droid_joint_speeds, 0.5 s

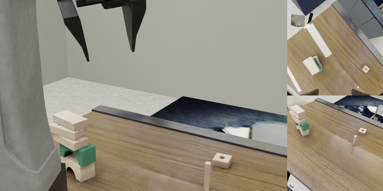R joints 21 88 89 -68 -1 -25, 298 98 214, 35 15 -92, 70 -70 15, 66. Camera -187 -228 337, 83 46 -32, 48 -87 0

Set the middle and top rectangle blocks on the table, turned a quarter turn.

[0.28, 0.33, 0.18, -0.23, 0.02, -0.28, 0.11]
